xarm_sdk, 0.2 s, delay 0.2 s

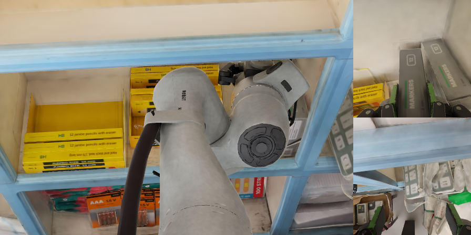R 350 -365 307, 50 0 -87, 1 -100 1, 88. L 560 -166 134, 87 -7 -49, -8 -100 0, 42. Camera -130 -36 941, 57 2 -82, 4 -100 0
right.set_servo_cartesian([350.5, -365.1, 306.6, 179.5, -29.8, 0.7])
right.set_gripper_position(850)
left.set_servo_cartesian([560.0, -165.7, 133.8, -179.5, -60.6, -5.1])
left.set_gripper_position(404)

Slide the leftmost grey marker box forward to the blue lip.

left.set_servo_cartesian([554.3, -164.2, 141.6, -179.4, -60.9, -5.2])
left.set_gripper_position(16)
